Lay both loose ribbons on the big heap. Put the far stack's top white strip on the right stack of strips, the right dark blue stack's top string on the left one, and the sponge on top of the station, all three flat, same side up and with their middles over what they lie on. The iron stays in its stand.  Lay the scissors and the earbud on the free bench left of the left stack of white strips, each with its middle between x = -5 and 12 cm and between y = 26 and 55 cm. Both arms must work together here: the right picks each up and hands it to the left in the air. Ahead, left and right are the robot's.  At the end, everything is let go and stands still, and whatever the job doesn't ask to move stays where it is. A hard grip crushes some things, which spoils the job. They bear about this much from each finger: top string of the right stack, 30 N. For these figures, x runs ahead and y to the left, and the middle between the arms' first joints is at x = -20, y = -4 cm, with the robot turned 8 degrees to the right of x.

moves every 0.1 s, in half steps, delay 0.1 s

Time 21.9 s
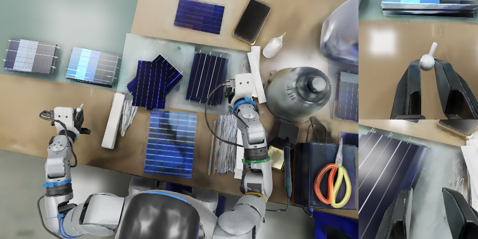C581 R545708316495559581600499507032e551675235 L418707293501561580600504496014e423676215

R538510496498518501500 L469560492491492496500
R538512494498518501500 L485546491494498502500
R536514495499518502500 L489530488493500506500
R538514494499518502500 L493514487496500507519
R538512494499518502500 L493510489495500505519
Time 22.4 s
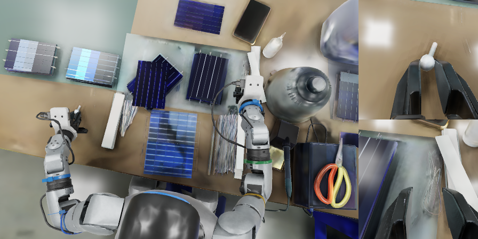C581 R553710315506560580600501492032e551676234 L414715293501563577600498501017e423677217

R538512494498518501500 L493508489495500505513
R538514494498518501500 L493508489495502505500
R524510496500512500500 L493494487495500505500
R510504499 L495480489
L498468492
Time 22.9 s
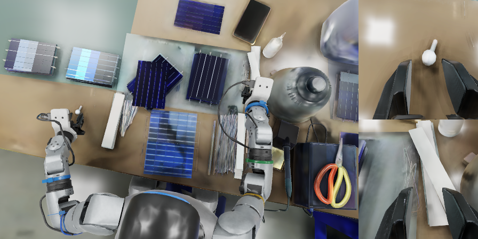C581 R561712314515561578598502480032e551676234 L413715291499565576600500500032e423677216

L499470496
L499476496
L499478496
L498480494
L498480494
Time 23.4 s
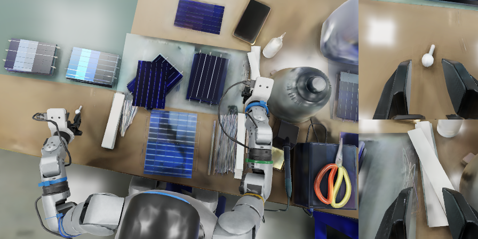C581 R561713314515560578598502479032e550676234 L413710290499565576600501500032e422675215

L499482496
L499486498
L499492498
L499496498
hold
